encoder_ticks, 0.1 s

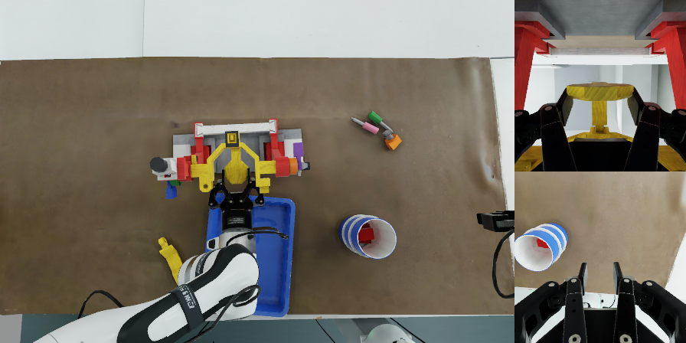R joints -5 -23 -2 -121 -1 97 -10, 430 -455 307, -1 0 -100, 9 -100 0, 36. L joints 9 17 -61 -133 118 120 43, 545 60 116, 94 4 -33, -4 100 0, 64. Camera 459 2 858, 12 0 -99, -1 -100 0
1997,1783,2022,675,2036,3154,1937,36,2155,2241,1352,537,3390,3410,2535,64

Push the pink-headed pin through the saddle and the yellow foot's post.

1997,1783,2022,675,2036,3154,1937,36,2156,2233,1353,536,3384,3414,2534,24
